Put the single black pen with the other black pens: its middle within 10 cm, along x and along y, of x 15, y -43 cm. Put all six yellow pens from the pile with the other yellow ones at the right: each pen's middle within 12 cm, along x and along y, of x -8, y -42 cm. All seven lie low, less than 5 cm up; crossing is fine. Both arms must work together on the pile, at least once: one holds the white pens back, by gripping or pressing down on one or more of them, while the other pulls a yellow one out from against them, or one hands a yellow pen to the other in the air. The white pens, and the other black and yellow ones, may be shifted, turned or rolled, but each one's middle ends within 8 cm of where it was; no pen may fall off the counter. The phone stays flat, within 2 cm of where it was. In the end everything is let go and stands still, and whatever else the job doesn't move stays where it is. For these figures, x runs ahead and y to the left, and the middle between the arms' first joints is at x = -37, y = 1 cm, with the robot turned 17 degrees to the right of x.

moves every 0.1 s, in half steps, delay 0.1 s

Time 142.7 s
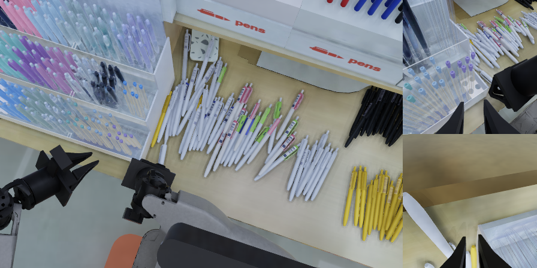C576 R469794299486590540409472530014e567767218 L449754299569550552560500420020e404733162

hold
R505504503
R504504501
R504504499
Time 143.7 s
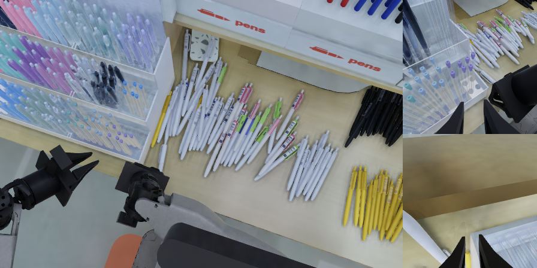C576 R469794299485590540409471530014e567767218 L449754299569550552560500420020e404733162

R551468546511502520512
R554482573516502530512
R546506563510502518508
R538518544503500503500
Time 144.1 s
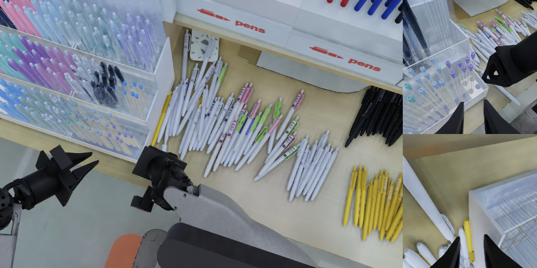C576 R480789311473583549416454530026e575766218 L449754299569550552560500420020e404733162

R509512520
R491498503
R493494498
R493496498
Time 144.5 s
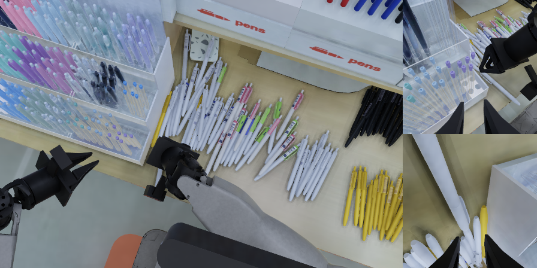C576 R482791314473583549416455530026e578765218 L449754299569550552560500420020e404733162

R493496498
R493496498
R496496499
hold
hold
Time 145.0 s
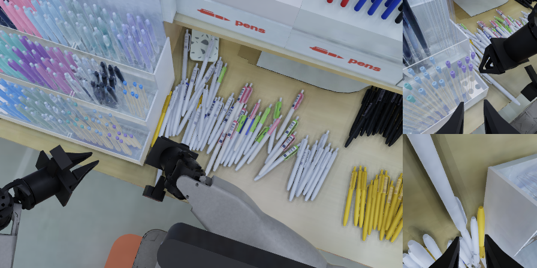C576 R481790314473583549416455529026e577765219 L449754299569550552560500420020e404733162

hold
R489512497487494500495
R477522495477490501495
R477524501477490499490
R484522508483494499490
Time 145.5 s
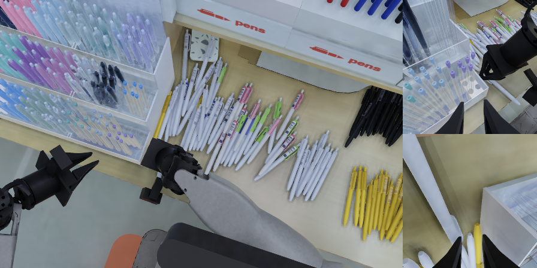C576 R476794312468588536414457528018e575765221 L449754299569550552560500420020e404733162

R494522508491498499491
R502526506497500499493
R505518503499500498495
R506510500497500499495
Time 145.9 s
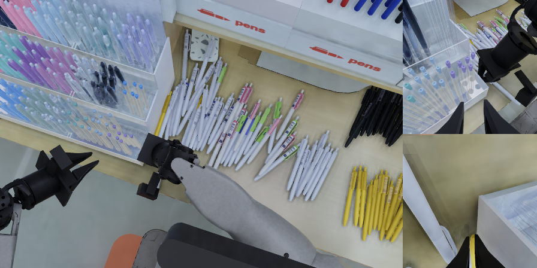C576 R475797313468589532414458529001e572765224 L449754299569550552560500420020e404733162

R508504512
R512504523
R515502533
R516500537
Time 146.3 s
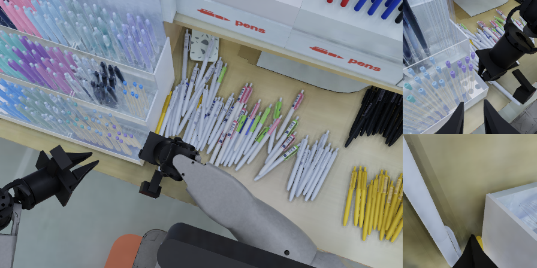C576 R477798315468590531413459529000e573764225 L449754299569550552560500420020e404733162

R514500535502502499505
R513500532
R509502520
R506502511
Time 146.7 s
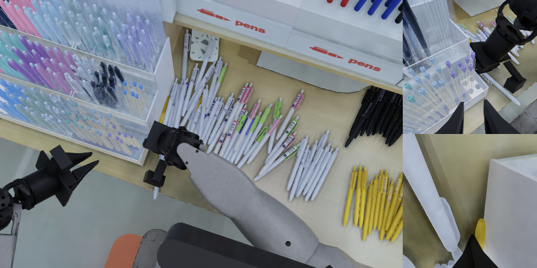C576 R479797321469589532413459529000e573763228 L449754299569550552560500420020e404733162

R500488500
R497476492
R495476497517508494514
R491482505535518491513
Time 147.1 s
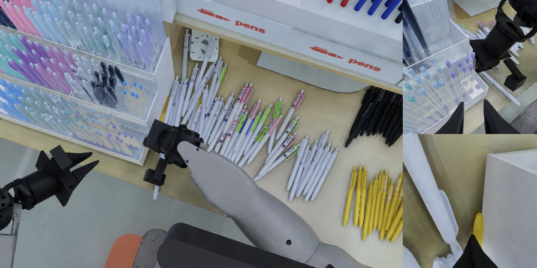C576 R479794322471588537413459529003e572763228 L449754299569550552560500420020e404733162

R494494500523512494509
R496508487
R498504494
hold
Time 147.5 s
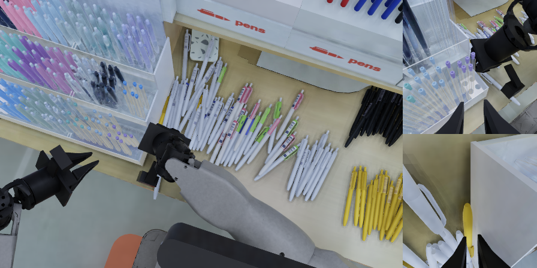C576 R478792322476584548414459529012e572764226 L449754299569550552560500420020e404733162

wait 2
R496502487494496500500
R491502473485492499500
R491500467482490496500
R493500466482490496500
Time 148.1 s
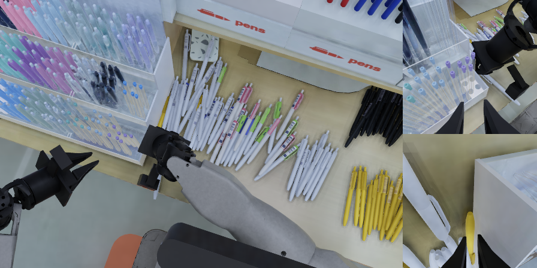C576 R477794317474589539412462528012e572764226 L449754299569550552560500420020e404733162

R489502480491494499500
R491506491
R499514498
R503522501
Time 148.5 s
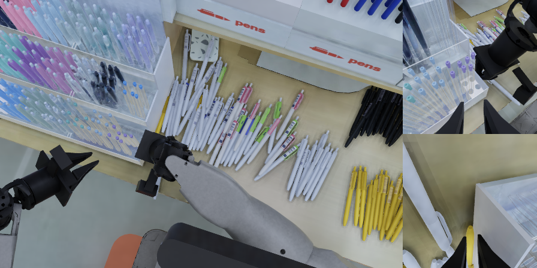C576 R475794315473590534411463527012e571764226 L449754299569550552560500420020e404733162

R503528501
R501530497
R501520496
R501510497
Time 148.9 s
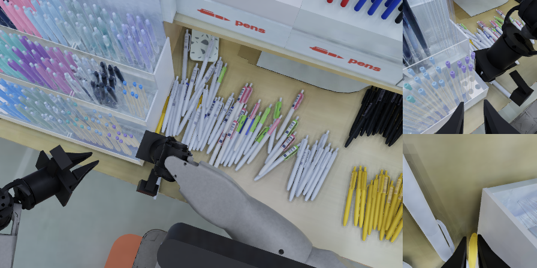C576 R475797316473590535411463527011e571764226 L449754299569550552560500420020e404733162

R501506497
R501508497
R501506497
R501506497
R499506498
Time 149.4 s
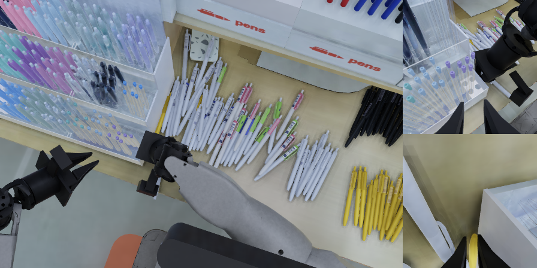C576 R475797316473590535411463527011e571764226 L449754299569550552560500420020e404733162

R499506498
R499504498
R501504497
R501504497
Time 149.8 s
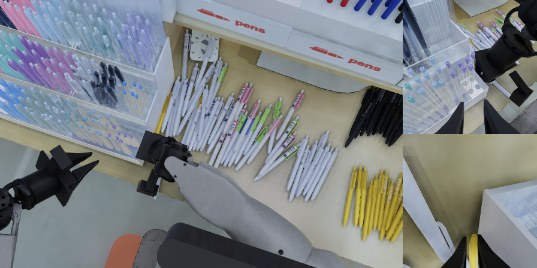C576 R475797316473590535411463527011e571764226 L449754299569550552560500420020e404733162

hold
hold
R499504498
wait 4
R501500497
R505498496
R511498494
R518498492
R517500494
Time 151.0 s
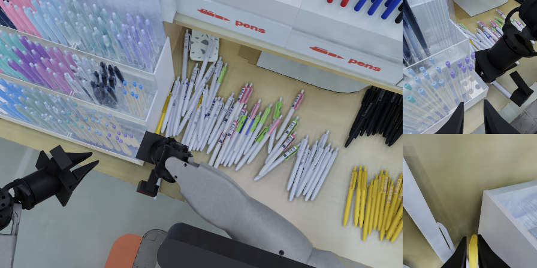C576 R475797315472589535411462526011e572764225 L449754299569550552560500420020e404733162

R514500497
R509498501
R509498501
R509498501
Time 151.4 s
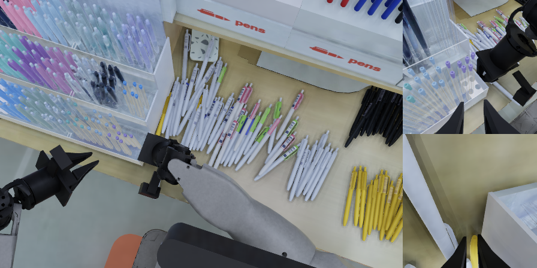C576 R476797314472589535411462526011e573764225 L449754299569550552560500420020e404733162

R509498501
R507498502
R504498501
hold
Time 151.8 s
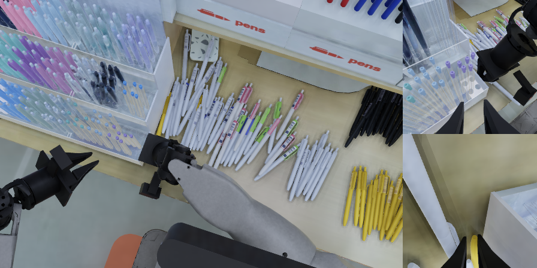C576 R477797314473590535411463527011e573764225 L449754299569550552560500420020e404733162

hold
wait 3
R496496501497498499500
R492494501493496498500
R486494503493496498500
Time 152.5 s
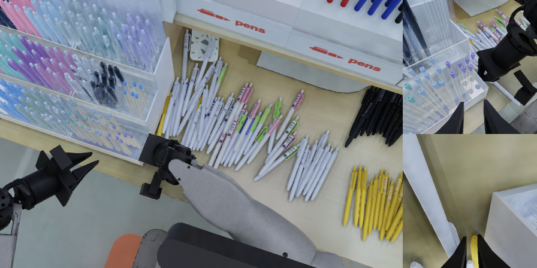C576 R477797313473591532411464527011e572764225 L449754299569550552560500420020e404733162

R487500504494496500500
R489506506
R493512504
R495510504
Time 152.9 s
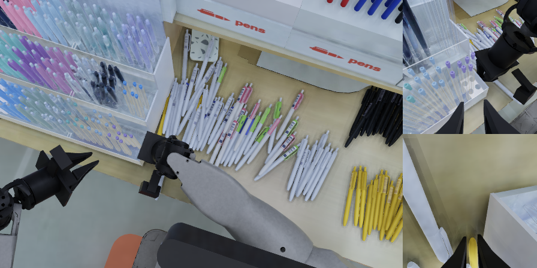C576 R476797314474592530410465527012e571764227 L449754299569550552560500420020e404733162

R494508502
R494504502
R494504502
R496504501
R496504501
R496504499
R496504499
R496504499
R498504501
R498504501
R497504499
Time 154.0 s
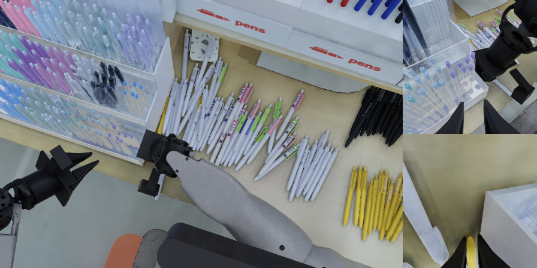C576 R475797315473592530410465527012e571764227 L449754299569550552560500420020e404733162

R497504499
hold
R497504499
R499504498
hold
R500504500
R501506502
R500506500500498500495
R500506500500500500495
R500504500500500500495
R501504497499500498495
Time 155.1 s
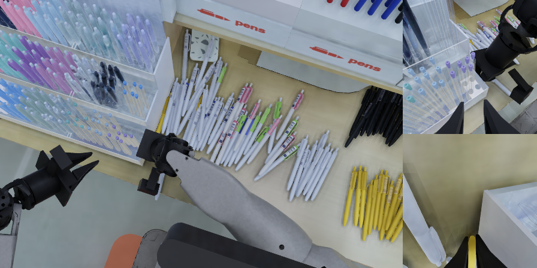C576 R475797315472591530410464526008e571764227 L449754299569550552560500420020e404733162

R501504497499500498495
R501504497499500498505
R499490477
R496476457
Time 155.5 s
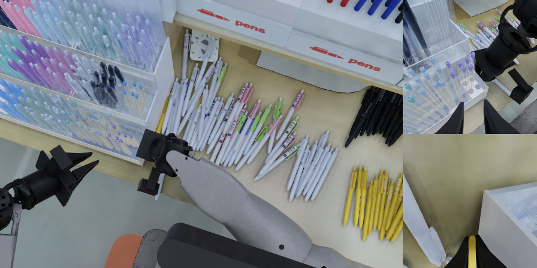C576 R475797315473591531410465526008e571764226 L449754299569550552560500420020e404733162

R503446453
R509416463
R508434487
R504464507
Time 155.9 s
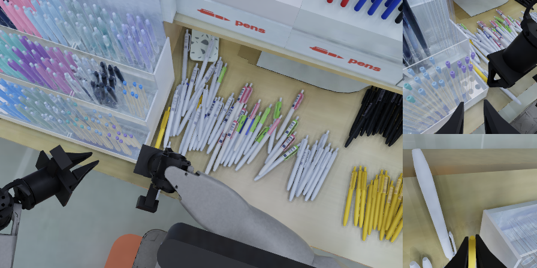C576 R475788305473592528409466525008e572765224 L449754299569550552560500420020e404733162

R504492507
R504492505
R503490503
R501490504
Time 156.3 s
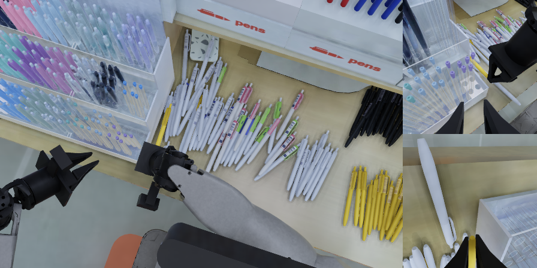C576 R476788305473592528410466526008e572765224 L449754299569550552560500420020e404733162

R501492504
R501494502
R498496501
hold
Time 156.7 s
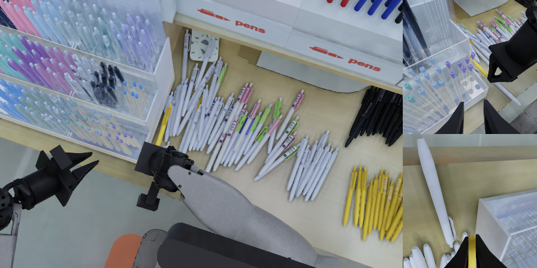C576 R476788305473592528410466526008e574764223 L449754299569550552560500420020e404733162

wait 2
R553496480
R605492461499500498500
R647498449498500494500
R661508440495500491500e639470429
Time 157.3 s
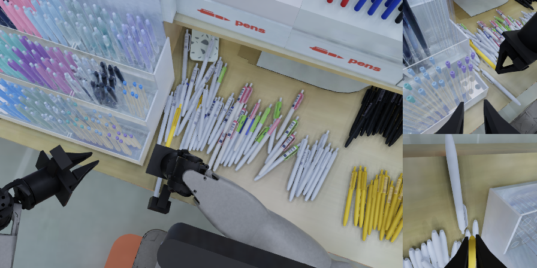C576 R489784303473591531410465526008e583763219 L449754299569550552560500420020e404733162

R659508434495498491500e641460424
R663500433496498493500e646448418
R675502431496496489500e648436413
R687500429495496485500e651422408
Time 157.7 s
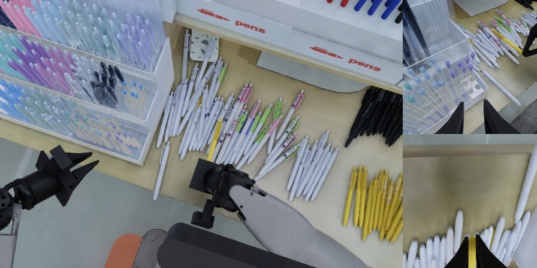C576 R511785294477593529409469526008e603757208 L449754299569550552560500420020e404733162

R700504423494496481500e653408403
R696504424492496482500e646400401
R662502436492496484500e618412418
R660504436492496484500e614404418
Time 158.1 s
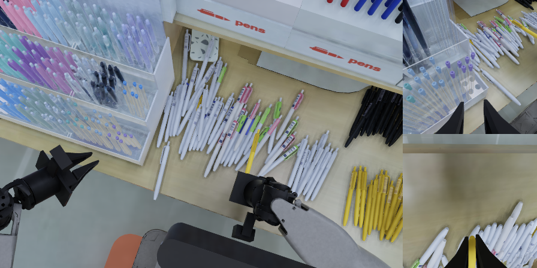C576 R534786287483595526406476526008e620748198 L449754299569550552560500420020e404733162

R628504449496498487500e587420433
R627504449496498487500e583416432
R596504460494498489500e561434450
R596506460494498489500e558430451
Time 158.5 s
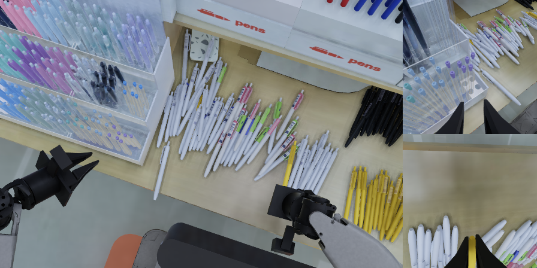C576 R552786280489596525405483525008e633737189 L449754299569550552560500420020e404733162

R570504470496498493500
R577504466495496491500
R563504473496498493500
R582510467497498491500
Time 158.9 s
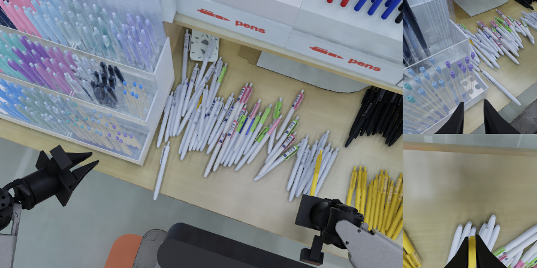C576 R568786275494597522404489524008e642724181 L449754299569550552560500420020e404733162

R565512474496498493500
R583516464495498491500
R566512476497500492500
R565536474496500495500
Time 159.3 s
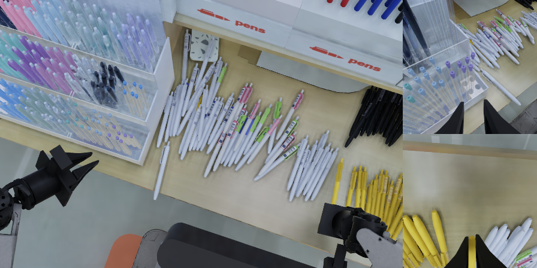C576 R581787270497598521403492524008e647713175 L449754299569550552560500420020e404733162

R571560472
R547554478
R524534484
R502514493497500499514
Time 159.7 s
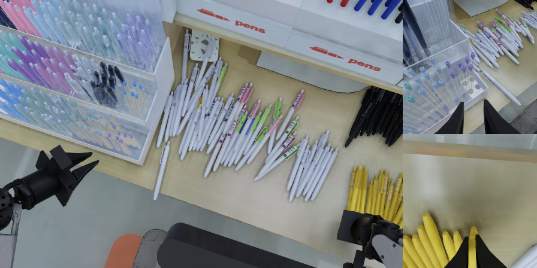C576 R592795268501598521403495524008e650708172 L449754299569550552560500420020e404733162

R492508496498498501507
R494504496
R498504494
R498504494
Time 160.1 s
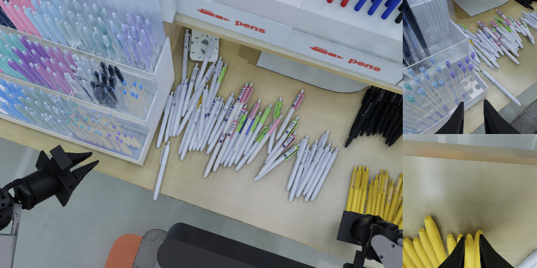C576 R590796268500598521403495524015e649708172 L449754299569550552560500420020e404733162

R500504494
R499502496
R494466500
R488430502
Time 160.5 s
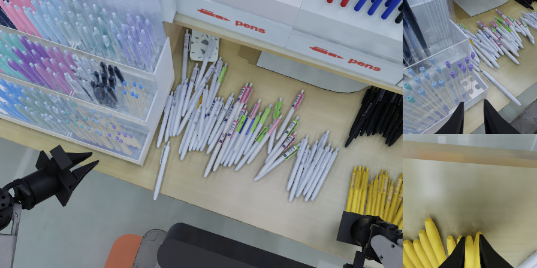C576 R590795267500598519403495524015e649709172 L449754299569550552560500420020e404733162

R439434520505502509500
R410454545510506511500
R381482548510506518500e451606529
R400492529508502516500e458582518
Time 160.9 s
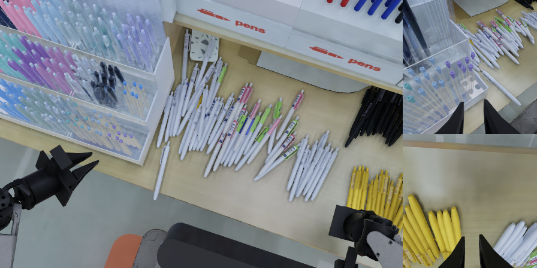C576 R577785272495597523404489525015e647714175 L449754299569550552560500420020e404733162

R408498522507504515500
R443498519504506507500
R429494528505504509500
R441494524505504509500
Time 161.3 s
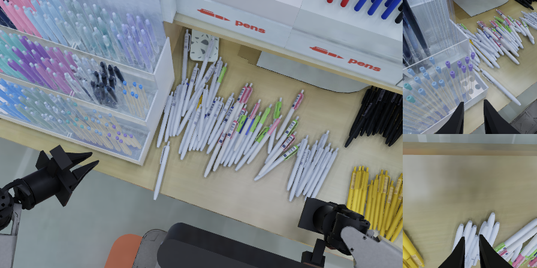C576 R563785275489596526406482527015e639727179 L449754299569550552560500420020e404733162

R421494528506504513500
R443494525504504507500
R434494535505504509500
R442494530505504509500
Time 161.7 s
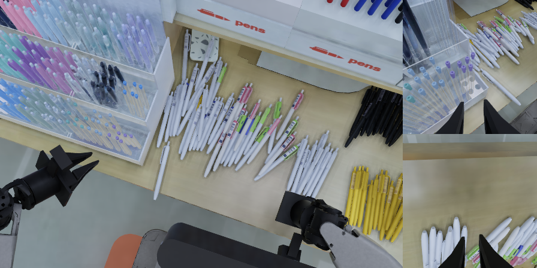C576 R550784279484594529407475528015e631737184 L449754299569550552560500420020e404733162

R426494537508506510500
R444494527504504507500
R442496534
R448494534503502501500
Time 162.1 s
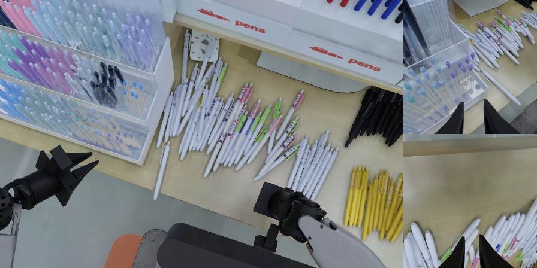C576 R538784285481593532409471529015e622746190 L449754299569550552560500420020e404733162

R423492549504504501500e422558556
R397490564502504499500e394568580
R374490578501506496500e373570607
R358486594501506496500e361560628
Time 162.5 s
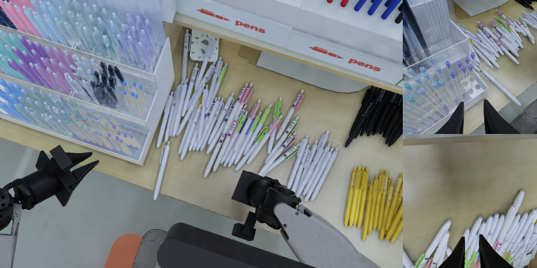C576 R525784292482593532409472531015e610754200 L449754299569550552560500420020e404733162

R352482606502506493500e353548642
R342480616502506493505e344536653
R332480621501504491505e336522660
R366492597502504493500e374512628
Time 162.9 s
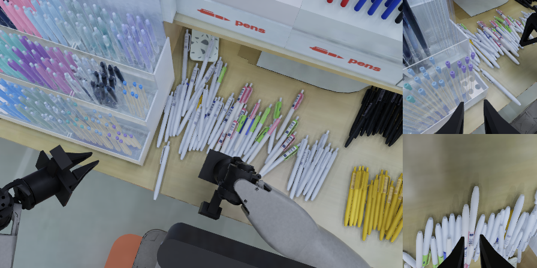C576 R509784304486594532409475533018e594760215 L449754299569550552560500420020e404733162

R403504575e413502594
R441516549e452498558
R481520525
R511514509
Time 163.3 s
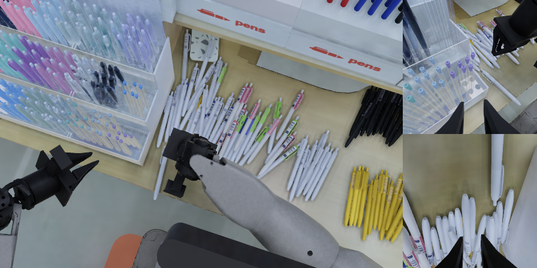C576 R494785314487593534409475532019e582761227 L449754299569550552560500420020e404733162

R518514503
R506504500
hold
hold
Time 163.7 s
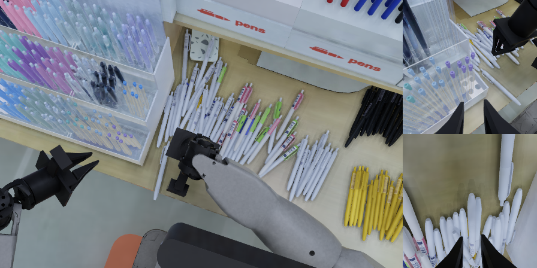C576 R497787314489594533409477533019e583761227 L449754299569550552560500420020e404733162

hold
R502510487500500500495
R501522470500500500495
R499534473498500501491
R500538481498500501493
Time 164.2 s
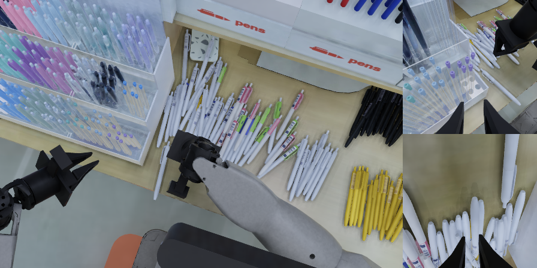C576 R497790311489594534409477534010e584762225 L449754299569550552560500420020e404733162

R500534494500500500495
R501534497500500500495e510498499
R494522500e503496508
R487510504
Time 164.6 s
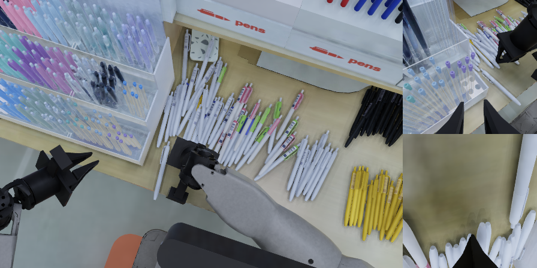C576 R496797309488594533409477534000e584762223 L449754299569550552560500420020e404733162

R478500511
R473496513
R470494512500500500505
R472496511
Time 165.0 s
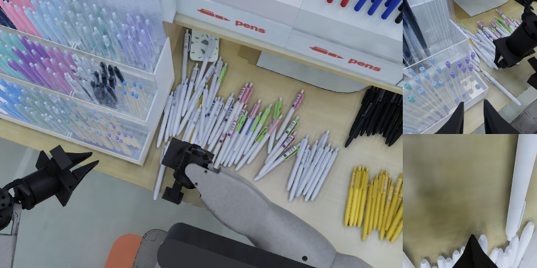C576 R492797311488594533409477535000e582762225 L449754299569550552560500420020e404733162

R489476510
R504454511
R520448521502498499514
R530452532503498501511e530480532
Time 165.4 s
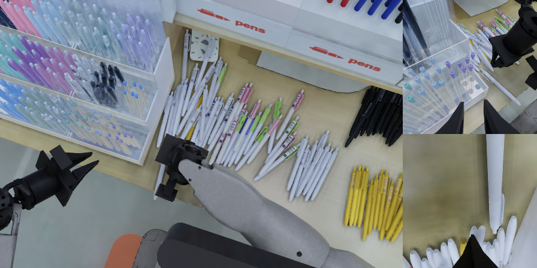C576 R491791313489594533409477535003e580761228 L449754299569550552560500420020e404733162

R529488524502498499507e531482523
R527520516
R513520508
R503516495
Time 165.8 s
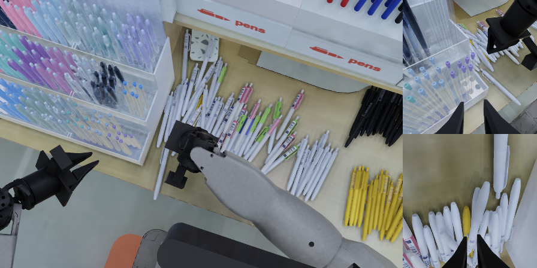C576 R497790318489593534409477535010e584759231 L449754299569550552560500420020e404733162

R496504495
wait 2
R491504499
R482508497
R488520496
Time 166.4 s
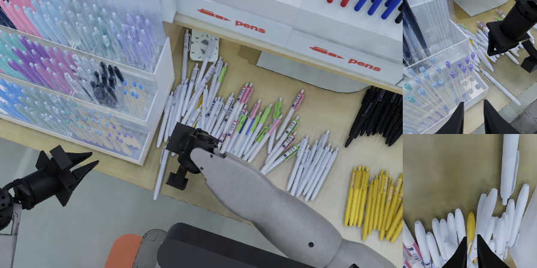C576 R496791317490594534409477535010e584759231 L449754299569550552560500420020e404733162

R499530496
R505538496
R506540498
R505530496
